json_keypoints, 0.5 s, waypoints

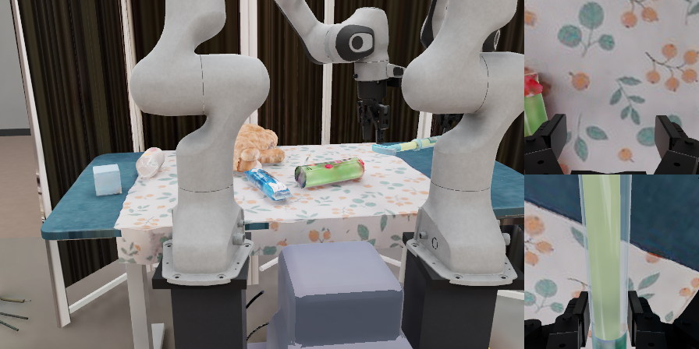R 398 -373 152, -15 22 -96, -85 -53 2, 25. L 379 -156 155, -3 -8 -100, -95 -30 5, 63. Camera -906 119 458, 95 2 -30, 2 -100 -1
{"right": {"points": [416.3, -398.7, 267.8, 417.1, -360.5, 151.8, 378.6, -384.6, 152.5]}, "left": {"points": [382.2, -147.2, 275.0, 339.5, -169.0, 157.4, 418.5, -143.9, 153.4]}}

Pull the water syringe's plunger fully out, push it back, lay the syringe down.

{"right": {"points": [410.5, -286.6, 307.5, 380.3, -274.3, 191.6, 378.3, -294.2, 191.7]}, "left": {"points": [385.6, 55.6, 264.9, 362.1, 16.9, 146.2, 428.8, 66.8, 146.0]}}
